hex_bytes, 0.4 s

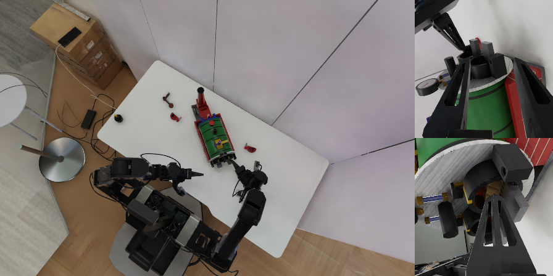R 130 1229 204, -51 33 80, 24 94 -24, 0. L -42 1205 137, 88 47 1, -47 88 8, 39. Camera 1323, 0 97 26, 100 0 0

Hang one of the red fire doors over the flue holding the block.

9167F176F66B9D249DFFF800800800800800800973
